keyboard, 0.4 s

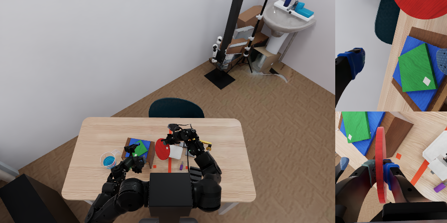R -21 1057 515, -62 78 6, 74 56 38, 8. L -162 1059 462, 44 39 81, 21 83 -51, 95. Camera 1279, -1 82 57, 100 1 0

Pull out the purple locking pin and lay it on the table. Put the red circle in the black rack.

R> d35 f18 s20 i2 q13 l10 x8 L> a17 f9 w19 k8 e13 j6
